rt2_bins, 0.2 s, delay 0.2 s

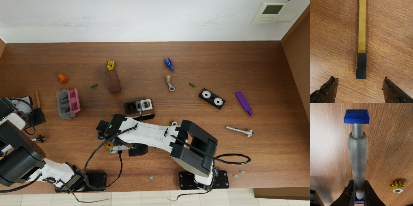R 132 -7 92, 4 -31 -95, 100 9 2, 9. L 279 484 52, 46 19 -87, 38 -92 0, 51. Camera -46 -36 878, 43 -2 -90, -2 -100 2

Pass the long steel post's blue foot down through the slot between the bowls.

0 143 128 140 154 131 131 255 128 128 128 128 128 128 118
